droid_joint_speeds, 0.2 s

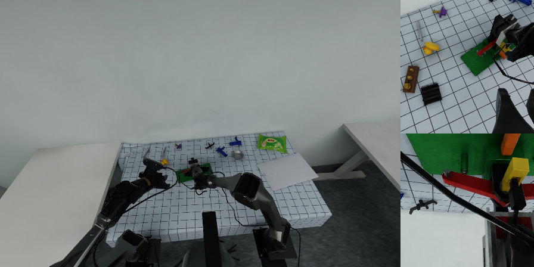R joints 56 122 -72 -75 30 -75, 371 41 127, 71 15 -69, -21 98 0, 2. L joints -26 52 -46 1 46 -1, 234 183 308, 59 -30 -75, -45 -89 0, 22. Camera -113 7 984, 66 -1 -75, -5 -100 -3

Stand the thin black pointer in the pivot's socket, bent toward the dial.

[-0.08, -0.06, 0.17, -0.40, -0.21, 0.53, 1.00, 0.00, 0.00, 0.00, 0.00, 0.00, 0.00, 0.78]
